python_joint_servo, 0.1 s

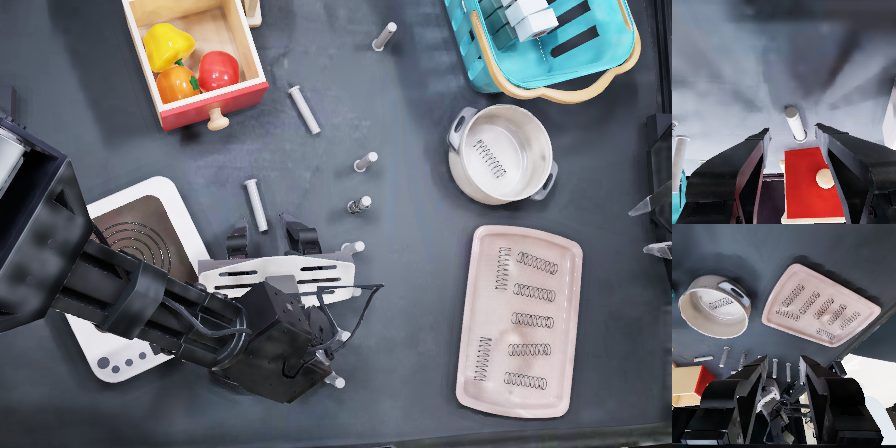R joints 15 -42 50 2 53 -2, -71 -239 175, -14 45 -88, -96 -29 0, 32. L joints -27 25 19 33 68 41, -50 123 25, 59 1 -81, -4 100 -2, 34. Camera -120 202 715, 10 -22 -97, -3 -97 22
right.servo_j([0.259, -0.736, 0.877, 0.033, 0.917, -0.042])
right.gripper.move(0.032)
left.servo_j([-0.475, 0.431, 0.331, 0.573, 1.194, 0.712])
left.gripper.move(0.034)

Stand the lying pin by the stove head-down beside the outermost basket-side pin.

left.servo_j([-0.475, 0.446, 0.344, 0.581, 1.180, 0.703])
